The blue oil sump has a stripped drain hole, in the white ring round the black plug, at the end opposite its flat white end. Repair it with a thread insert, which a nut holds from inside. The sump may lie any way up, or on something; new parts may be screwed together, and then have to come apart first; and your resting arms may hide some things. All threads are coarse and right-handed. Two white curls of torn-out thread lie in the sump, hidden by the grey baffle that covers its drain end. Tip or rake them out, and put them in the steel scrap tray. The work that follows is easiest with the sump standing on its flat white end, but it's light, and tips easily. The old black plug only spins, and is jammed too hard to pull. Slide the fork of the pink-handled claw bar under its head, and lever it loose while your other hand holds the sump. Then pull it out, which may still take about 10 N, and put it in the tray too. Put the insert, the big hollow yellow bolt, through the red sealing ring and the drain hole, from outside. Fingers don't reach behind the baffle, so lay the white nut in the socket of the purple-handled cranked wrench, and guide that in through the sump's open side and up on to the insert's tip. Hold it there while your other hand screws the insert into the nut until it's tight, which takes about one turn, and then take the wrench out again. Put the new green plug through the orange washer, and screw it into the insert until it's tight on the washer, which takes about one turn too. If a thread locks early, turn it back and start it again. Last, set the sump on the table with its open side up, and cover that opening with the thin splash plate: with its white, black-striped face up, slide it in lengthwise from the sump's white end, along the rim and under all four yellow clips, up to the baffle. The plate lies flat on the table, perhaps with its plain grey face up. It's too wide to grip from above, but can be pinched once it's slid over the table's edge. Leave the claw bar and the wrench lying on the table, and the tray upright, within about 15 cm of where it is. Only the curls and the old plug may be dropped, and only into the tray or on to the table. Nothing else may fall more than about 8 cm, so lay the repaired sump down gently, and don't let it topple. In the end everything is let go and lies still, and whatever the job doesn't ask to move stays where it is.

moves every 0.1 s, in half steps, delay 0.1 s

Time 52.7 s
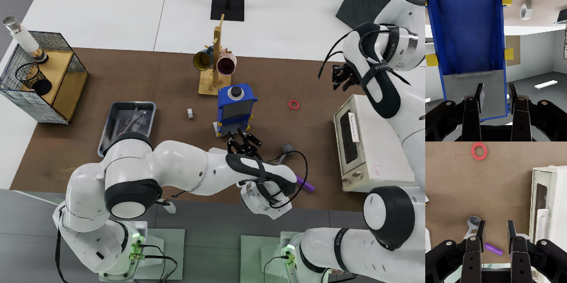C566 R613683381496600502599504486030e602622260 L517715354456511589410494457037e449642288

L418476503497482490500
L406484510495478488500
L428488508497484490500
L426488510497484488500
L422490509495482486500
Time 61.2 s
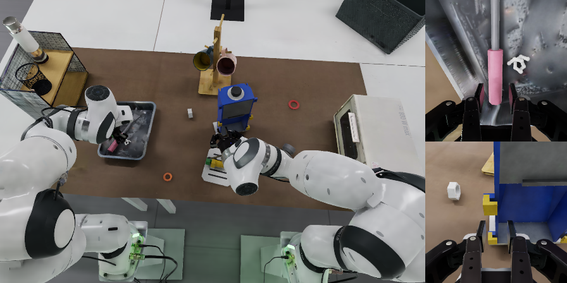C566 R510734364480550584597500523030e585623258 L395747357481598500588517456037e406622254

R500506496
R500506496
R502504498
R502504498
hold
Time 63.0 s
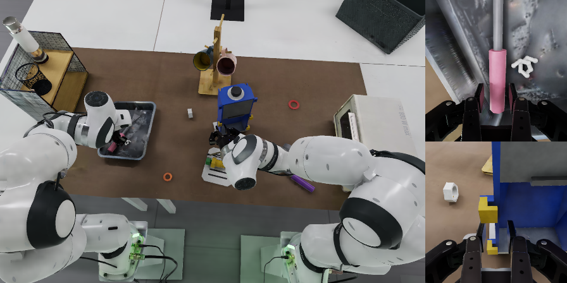C566 R508740371479549584597501524030e587625271 L392754356482598501588517456037e405622258

R494514526 L496530500
R493512522 L496526500
R495510518 L498520500
R497506512 L498514500506500498500
R497504510 L500510500506500498500
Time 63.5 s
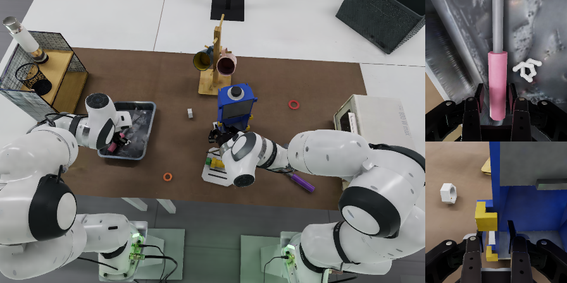C566 R507741373478550584597502524030e588627276 L392757357482598501588517456037e405622261

R498502508500498494500 L500508498506500498500
R498502508500498494500 L500508496
R498502506 L500506496
R498502502
R496502500
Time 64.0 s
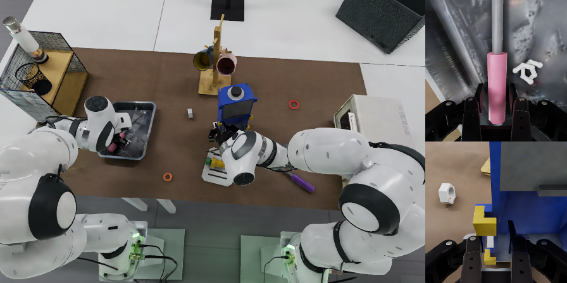C566 R508741374479550584597499525030e589627277 L392758357483598504588517456037e405622261

R496502498
hold
hold
hold
hold
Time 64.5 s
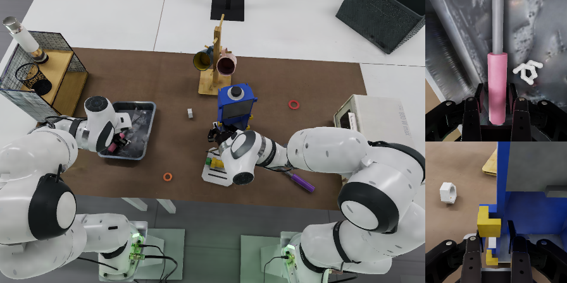C566 R507742374479550584597499525030e589627278 L392758357483598504588517456037e405622261

hold
R502498498500500500470 L500498498500500500463
R502498498500500500470 L500498498500500500463
R502498498500500500473 L500498498500500500465
R502498498500500500483 L500498500500500500475
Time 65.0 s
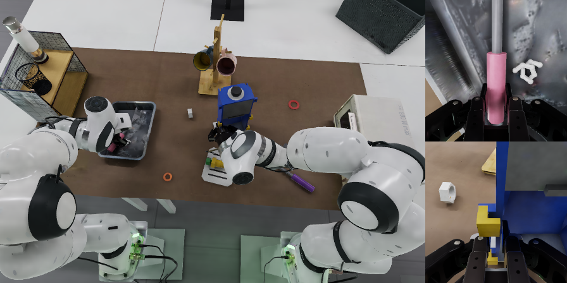C566 R507742374479551584597499525007e589627278 L392758356483598504588517456023e405622260

R500498498500498500493 L500498500500500500476
R500498498500498500493 L500498500500500500476
R500498498500498500493 L500498500500500500476
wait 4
L500468502
L500438502
L500436500
L504416502
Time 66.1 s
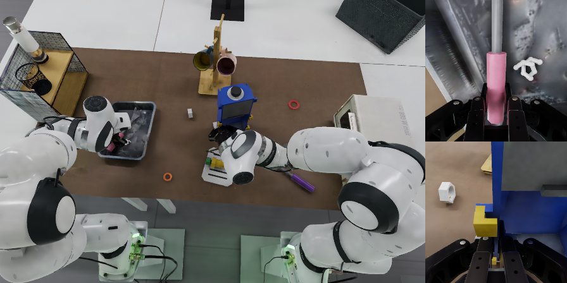C566 R507742374479551583597499525007e589627278 L391754356482598504588518457023e405622257

L512406503498504498490
L516408505496506498490
L533408512496512502490
L549410515494518504490
L561412520494522506490
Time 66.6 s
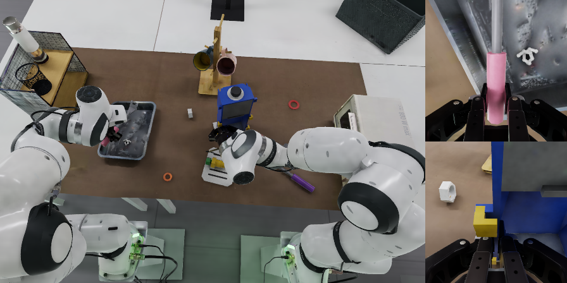C566 R507742374478551583597499525007e589627277 L392739357480598505587521454023e406622246

L570412524492526508490
L572414526492528508490
L574416526491528511490
L555438521492522508490
L553438523492522508490
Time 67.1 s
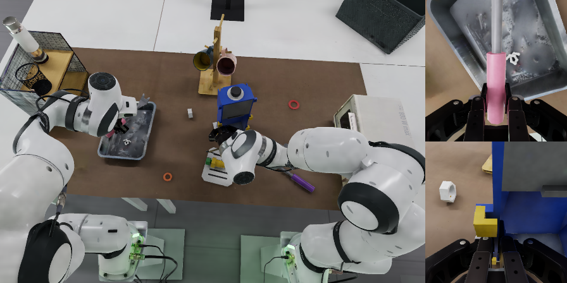C566 R507742374478551583597499526007e589627277 L403724360474596507578525442023e407623242

L553434523491524511490
L562424524491528513490
L551438523493524510490
L556438525491524511490
L558438527491526511490
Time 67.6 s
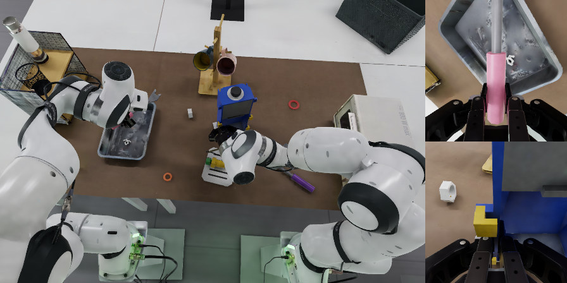C566 R507742374478551583597499526007e589627277 L411713362469595509568529433023e407623241

L564430530489528513490
L556446529491522511490
L560444530489522511490
L562444532487524513490
L570436534485528515490
